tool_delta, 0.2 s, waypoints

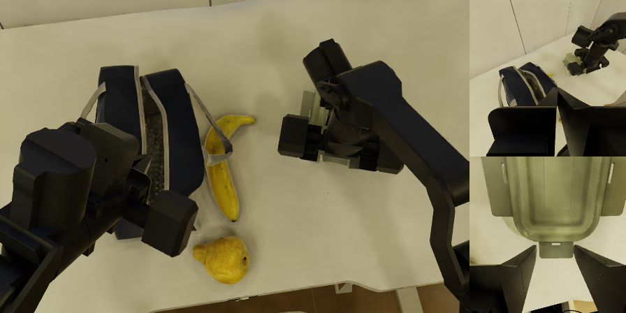R 162 863 386, 2 100 5, 98 -1 -19, 49. L -103 593 263, 37 60 71, 89 0 -46, 0. Camera 923, 0 91 42, 100 0 0

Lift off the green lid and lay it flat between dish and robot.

R504500502500500499501 L500500500500500500500
